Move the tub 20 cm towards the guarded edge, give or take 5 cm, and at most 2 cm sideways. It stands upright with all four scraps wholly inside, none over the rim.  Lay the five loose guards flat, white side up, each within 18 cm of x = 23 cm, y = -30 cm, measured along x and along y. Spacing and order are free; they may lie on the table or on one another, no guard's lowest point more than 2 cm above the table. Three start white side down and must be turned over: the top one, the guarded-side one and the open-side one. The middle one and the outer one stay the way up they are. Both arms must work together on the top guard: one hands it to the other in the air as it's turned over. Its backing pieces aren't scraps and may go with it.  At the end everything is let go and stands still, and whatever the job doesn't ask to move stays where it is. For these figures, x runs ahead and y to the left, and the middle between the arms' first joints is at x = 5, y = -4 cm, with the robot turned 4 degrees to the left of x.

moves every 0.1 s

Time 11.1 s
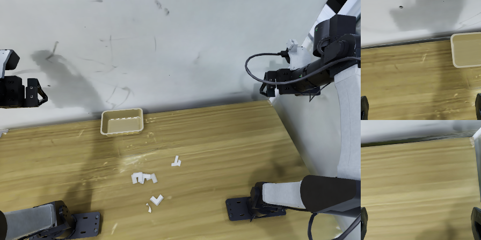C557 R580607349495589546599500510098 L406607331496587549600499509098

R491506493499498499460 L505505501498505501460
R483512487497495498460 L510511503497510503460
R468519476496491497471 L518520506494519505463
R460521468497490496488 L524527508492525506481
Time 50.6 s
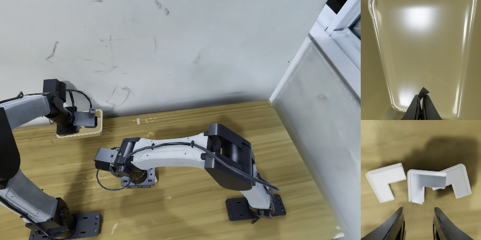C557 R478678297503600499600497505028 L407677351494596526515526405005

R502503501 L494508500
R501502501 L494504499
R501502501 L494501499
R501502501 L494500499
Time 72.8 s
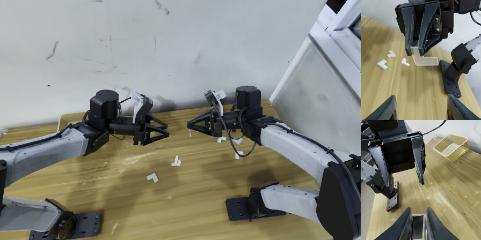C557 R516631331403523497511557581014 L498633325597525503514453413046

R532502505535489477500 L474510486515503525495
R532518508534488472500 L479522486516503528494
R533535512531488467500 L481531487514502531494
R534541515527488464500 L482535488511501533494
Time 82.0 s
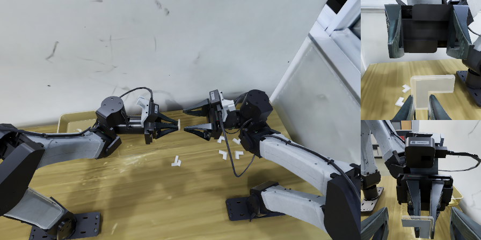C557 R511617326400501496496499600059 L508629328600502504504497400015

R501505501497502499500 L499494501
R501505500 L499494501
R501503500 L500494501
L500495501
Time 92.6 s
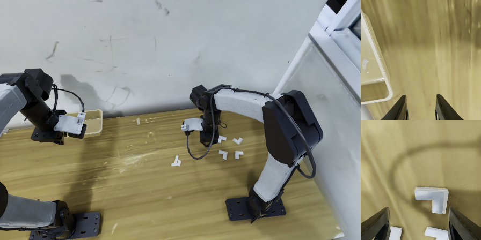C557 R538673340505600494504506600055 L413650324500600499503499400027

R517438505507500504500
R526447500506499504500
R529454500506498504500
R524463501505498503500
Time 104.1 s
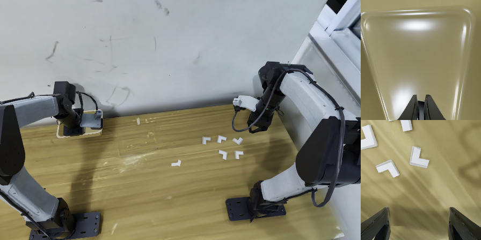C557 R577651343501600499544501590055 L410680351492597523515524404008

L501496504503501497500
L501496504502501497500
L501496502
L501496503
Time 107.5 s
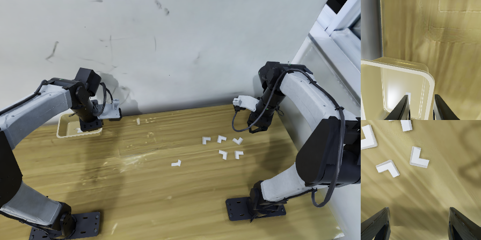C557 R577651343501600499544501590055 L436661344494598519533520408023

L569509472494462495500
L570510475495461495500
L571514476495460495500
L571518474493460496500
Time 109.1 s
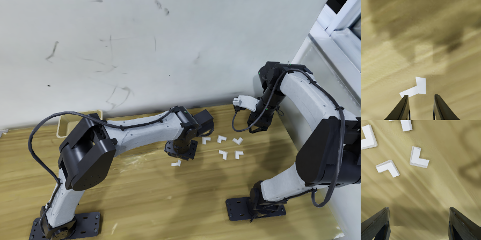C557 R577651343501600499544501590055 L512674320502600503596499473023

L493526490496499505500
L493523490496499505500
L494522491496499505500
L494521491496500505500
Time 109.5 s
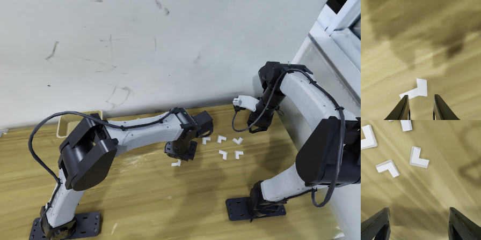C557 R577651343501600499544501590055 L511675320501600502596499473023

L494522491496500505500
L495519491496500504500
L497512494498500503500
L500504497
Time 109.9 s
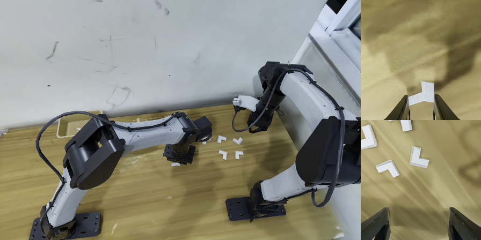C557 R577651343501600499544501590055 L510680318497600499596503473023

hold
hold
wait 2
L501503500
L503505500
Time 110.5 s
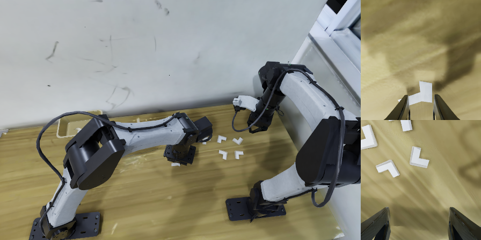C557 R577651343501600499544501590055 L510681318497600499596502474023

L502506499
L502507500
L502506501
L500506500
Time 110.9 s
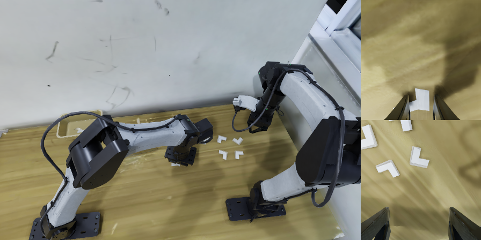C557 R577651343501600499544501590055 L511683318497600499596502473023

L498505499
L498504499
L498503498
L498503498
L498504499
L498504498
L498504498
L498503499
L498504498
L498503498499500500495
L498504498499500500495
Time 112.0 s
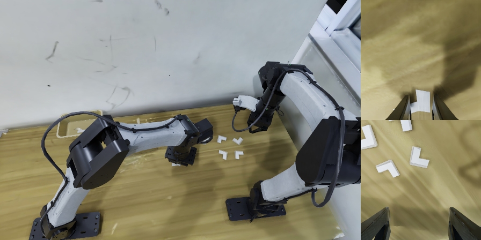C557 R577651343501600499544501590055 L511683318498600499596502473021

L497503498499500500494
L497503498499500500494
L497503499499500501494
L498503498499500501494
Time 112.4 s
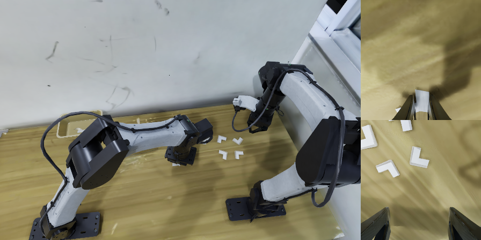C557 R577651343501600499544501590055 L511683318498600500596502474013

L497503498499500501495
L497504499499500501495
L496504498499500501495
L496504498499500501495
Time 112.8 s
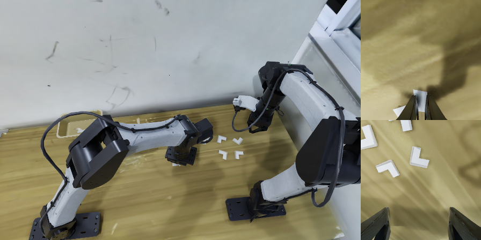C557 R577651343501600499544501590055 L511683318499600499596501474010

L496504498499500502495
L495503499499500502495
L496503499499500502507
L496504499
L496504499
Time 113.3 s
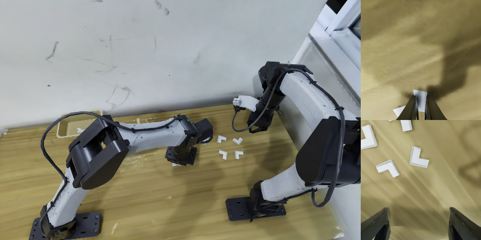C557 R577651343501600499544501590055 L511683318499600499596501474010

L496503499
L496503499
L496503499
L496503499
L496503499
L499492500
L501480502
L492466510501505501500
L486454519504509499500
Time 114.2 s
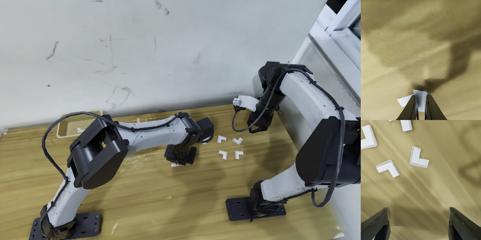C557 R577651343501600499544501590055 L509680317493600496596505472010

L462457525506518499500
L445456535509524498500
L428461537510528500500
L424469535510532502500
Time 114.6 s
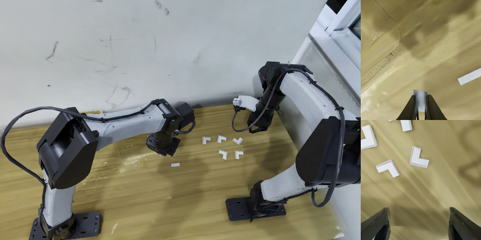C557 R577651343501600499544501590055 L491672324493600500589506455010

L423474531509534504500
L423474530509536505500
L422475530509536505500
L421477529509537505500
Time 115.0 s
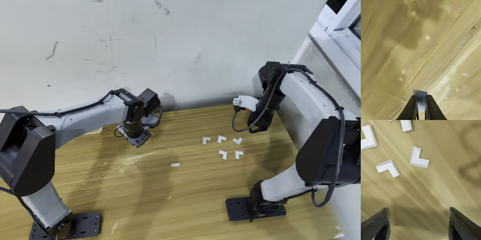C557 R577651343501600499544501590055 L466668333492599508572512432010

L421482527508537506500
L421485524508538507500
L421487522508538507500
L421487521507539508500
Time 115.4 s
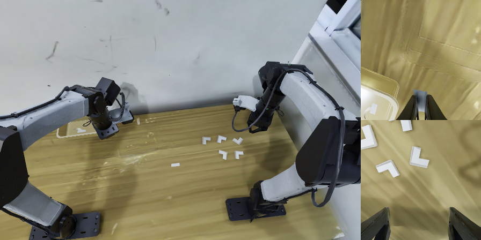C557 R577651343501600499544501590055 L440666341492598517550519415010

L423489521506538508500
L426491520506537507500
L446508518504529504500
L465525517502521502500
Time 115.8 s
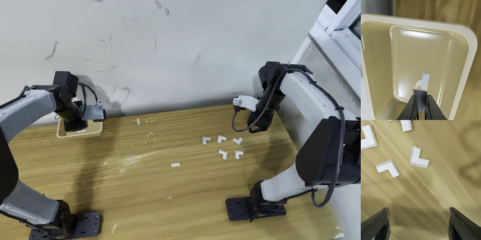C557 R577651343501600499544501590055 L416667350491596527525528407010

L486534511499514500500
L496536504497510499500
L498522502499506499500
L497513503500503499500
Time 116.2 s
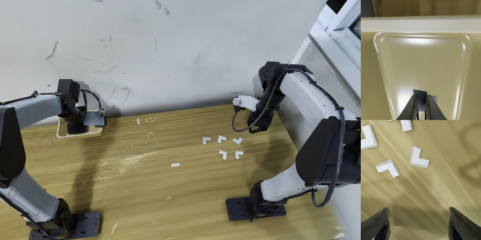C557 R577651343501600499544501590055 L414678353493596526516526405010

L497505502
L497501500
L497498500
L497498500
L497498500
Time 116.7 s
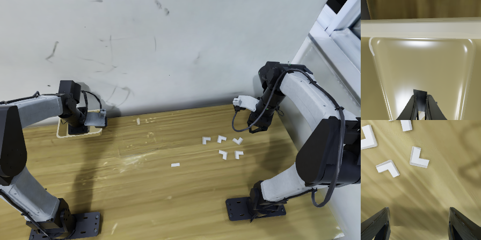C557 R577651343501600499544501590055 L414680353493597525516526405010

L497498500
L498498500
L499497501
L499498501
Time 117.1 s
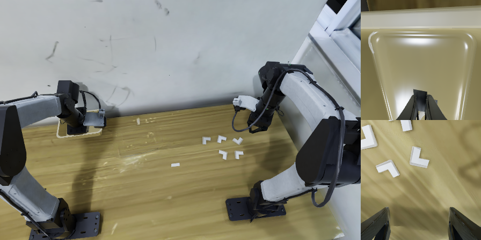C557 R577651343501600499544501590055 L414680353494597525516526405010

L499498501
L499497501
L500498501
L500498501
L500498501
L500498501
L500498501
L500498501
L500498501
L500498501
L500498501
L500498501
L500498501
L500498501
L500498501
L500498501
L500498501500500500518
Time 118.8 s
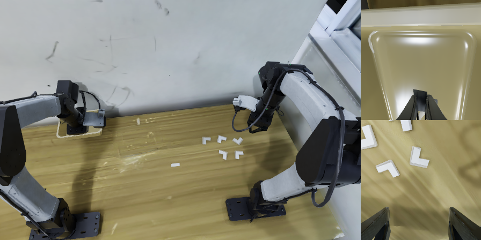C557 R577651343501600499544501590055 L414680353495597525515526405014

L500498501500500500518
L500499501500500500511
L500498502
hold
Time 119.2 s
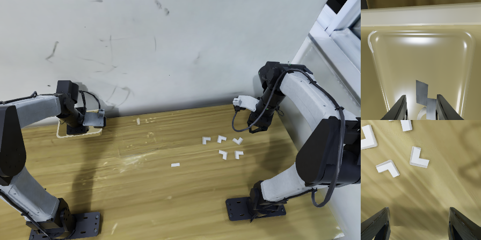C557 R577651343501600499544501590055 L414680353495597525516526405028

hold
L500487501
L500477500
L504458501
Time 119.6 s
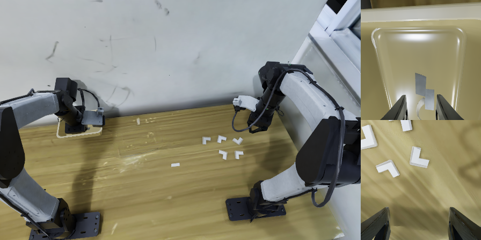C557 R577651343501600499544501590055 L414675351495597523516523404028

L507445502
L529458494501500500500
L551476487499500500500
L568497477494500499500
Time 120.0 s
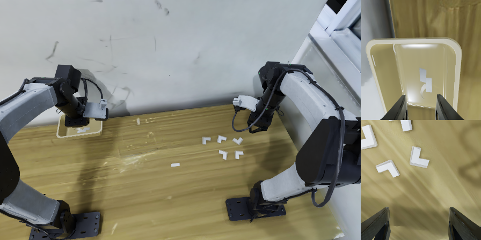C557 R577651343501600499544501590055 L425661348496597523512523403028

L569505474493498499500
L566507474494495500500
L565507472495494500500
L565508472494494500500
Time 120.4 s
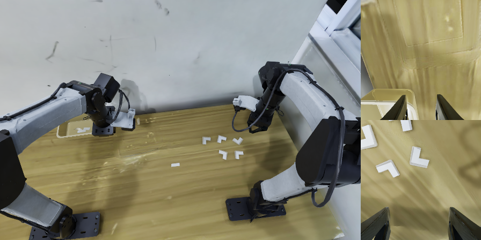C557 R577651343501600499544501590055 L449662339498599516508516402028

L566509474494494501500
L567513475493494501500
L567518474493494501500
L566520472492493501500
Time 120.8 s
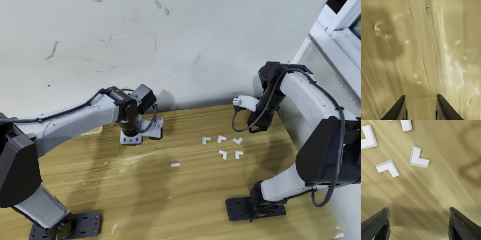C557 R577651343501600499544501590055 L472663330499599511507511401028

L567520472492494501500
L568520471491494501500
L569521470491495501500
L561526472493495501500
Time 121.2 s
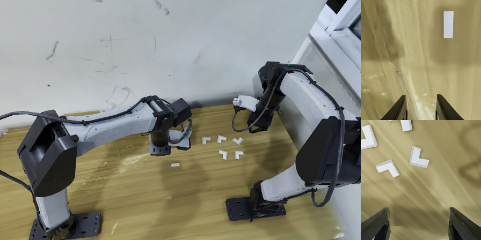C557 R577651343501600499544501590055 L496666322499600505507505400028

L553531475494495501500
L531537483495495502500
L514541490496496502500
L503536495497497502500
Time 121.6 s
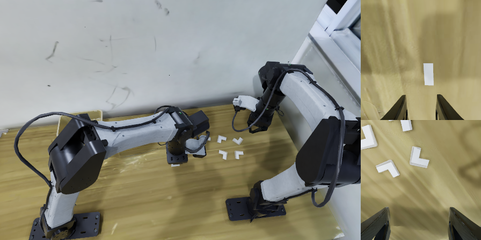C557 R577651343501600499544501590055 L507673318502600503510503401028

L496533493497498504500
L493529491496499506500
L493525491496499506500
L494522492497499505500
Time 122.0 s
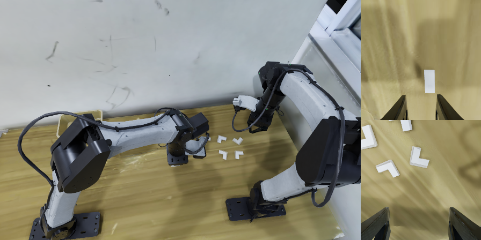C557 R577651343501600499544501590055 L507675318502600503511502401028

L494521492497499505500
L494521492497500505500
L494520492497500505500
L495517493497500504500
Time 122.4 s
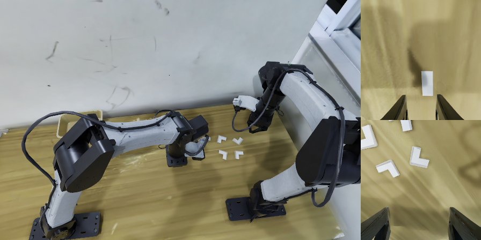C557 R577651343501600499544501590055 L506679317499600501512501401028

L498510495
L500504498
hold
hold
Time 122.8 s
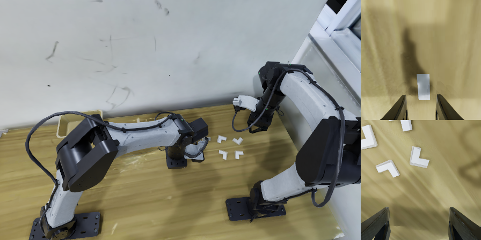C557 R577651343501600499544501590055 L506680316498600500512500401028

hold
L501504499
L502506498500499500500
L502508498
L502508499500498501500
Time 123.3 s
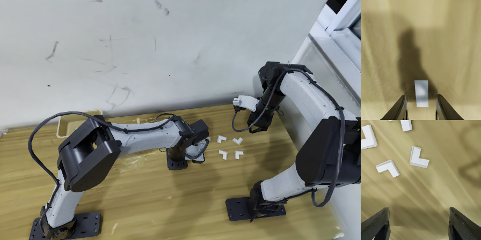C557 R577651343501600499544501590055 L507682316498600500512500401028

L502507500
L500506500
L499504500
L499504500
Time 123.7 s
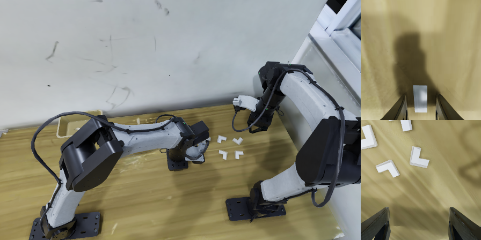C557 R577651343501600499544501590055 L507683316497600500514500401028

L499504500
L499504500
L499504500
L499504500
L499504500
L499504500
L499504500
L499504500500500500495
L499504500500500500495
L499504499500500500494
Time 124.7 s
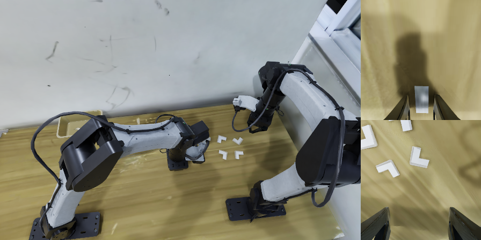C557 R577651343501600499544501590055 L507683316497600500514501401023

L499504499499500500494
L498504499499500500494
L497504499499500501494
L497504498499500501494
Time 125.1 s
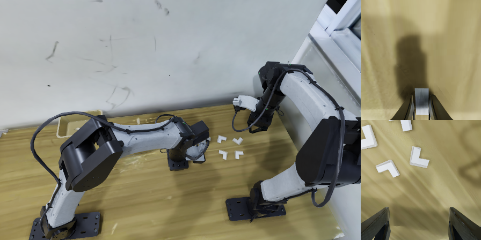C557 R577651343501600499544501590055 L507683316499600500514501401015

L497504498499500501494
L496504498499500502495
L496504498499500502495
L496504499499500502495
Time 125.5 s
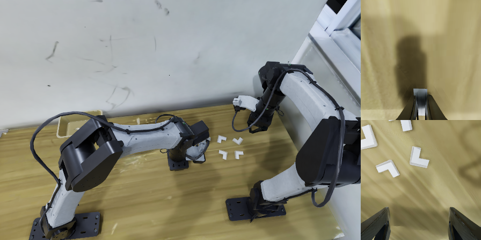C557 R577651343501600499544501590055 L508683316499600500514501401010

L496504499499500502495
L496504498499500502495
L496504498499500502507
L496504499
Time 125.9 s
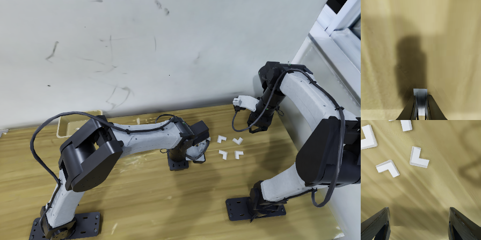C557 R577651343501600499544501590055 L508683316499600500514501401010

L496504499
L496504499
L496504499
L496504499
L496504499
L496504499
L499493500
L501482501
L494467509501500501500
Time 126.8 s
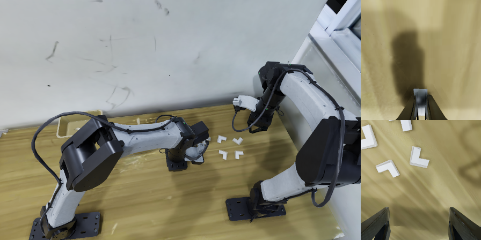C557 R577651343501600499544501590055 L505683314494600497514498401010

L492452519505500497500
L473452530508500495500
L455451539512500494500
L439456542513500495500
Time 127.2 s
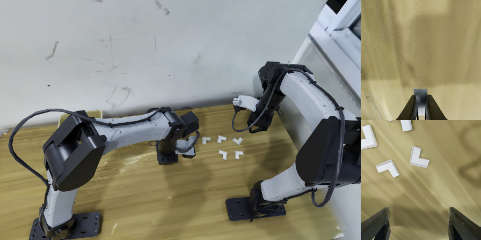C557 R577651343501600499544501590055 L494675319494600498516499401010

L434463540513502497500
L432468537513503499500
L431469535513504499500
L431471535513504500500
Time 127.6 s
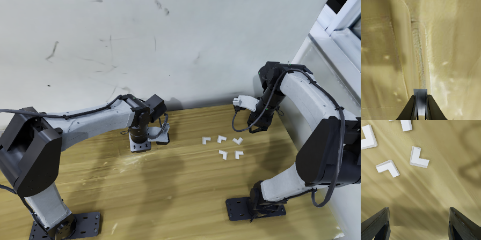C557 R577651343501600499544501590055 L471670329495600505519506402010

L430472535513505500500
L429477533513505501500
L427479532512505501500
L427481530512506502500
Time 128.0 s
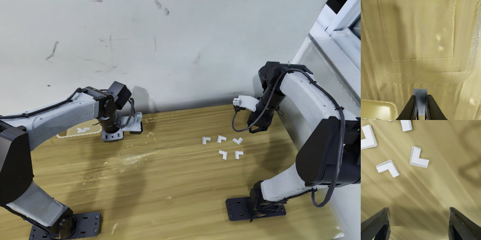C557 R577651343501600499544501590055 L448668338495599513521514403010

L427481529512506502500
L428484528511506503500
L430486528511507503500
L449503526508507502500
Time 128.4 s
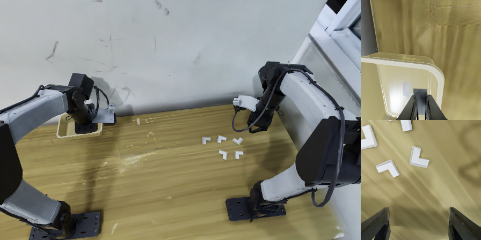C557 R577651343501600499544501590055 L424667348493597523521524405010

L467520522505507501500
L485529515501507500500
L493528509500505500500
L495514508502503500500
